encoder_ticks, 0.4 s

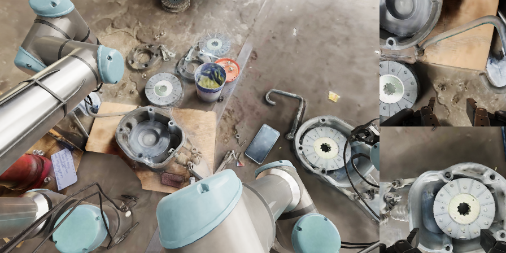R joints 21 -127 137 -110 -86 -18, 237 -510 174, 13 -15 -98, 78 63 0, 87. L joints 77 -91 113 -120 -88 -14, 509 331 174, 13 1 -99, -3 100 0, 50. Camera 78 5 744, 37 4 -93, 3 -100 -3
2281,600,3603,796,1065,1844,87,2923,1017,3337,683,1043,1884,50

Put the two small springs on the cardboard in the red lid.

2280,598,3597,801,1065,1844,87,2932,1194,3263,664,1023,1893,50
